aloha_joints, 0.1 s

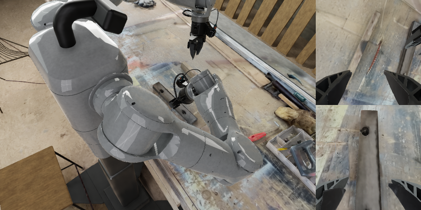R joints -41 -56 13 -97 19 40 43, 351 32 38, -2 50 -86, 100 3 0, 70. L joints -13 -79 57 -41 -74 28 -72, 533 143 158, -16 -20 -97, -91 -34 22, 54. Camera -105 -416 840, 36 49 -79, 81 -59 1
[-0.219, -1.372, 0.988, -0.709, -1.283, 0.492, -1.258, 0.69, -0.711, -0.970, 0.229, -1.689, 0.336, 0.693, 0.752, 0.89]

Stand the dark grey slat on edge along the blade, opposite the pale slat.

[-0.219, -1.372, 0.988, -0.709, -1.283, 0.492, -1.258, 0.70, -0.717, -0.977, 0.226, -1.680, 0.334, 0.689, 0.745, 0.89]
